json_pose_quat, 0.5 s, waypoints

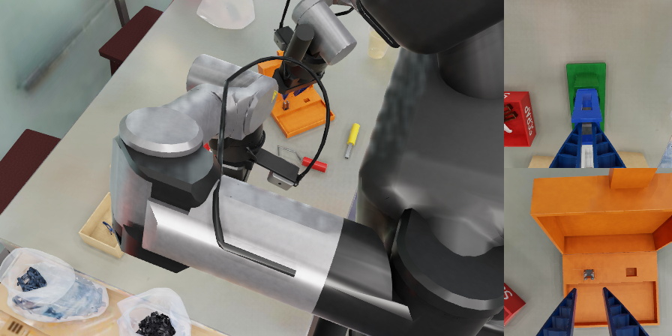R 306 -367 78, 26 -22 -94, -66 -75 0, 27. L 306 -32 144, 0 0 -100, -11 99 0, 9. Camera 85 414 937, 22 -53 -82, -92 -38 0
{"right": {"position": [0.306, -0.367, 0.078], "rotation": [0.060, 0.921, -0.349, 0.162], "gripper": 0.027}, "left": {"position": [0.306, -0.032, 0.144], "rotation": [0.002, -0.054, 0.999, 0.001], "gripper": 0.009}}

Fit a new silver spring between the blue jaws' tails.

{"left": {"position": [0.306, -0.031, 0.132], "gripper": 0.000}}
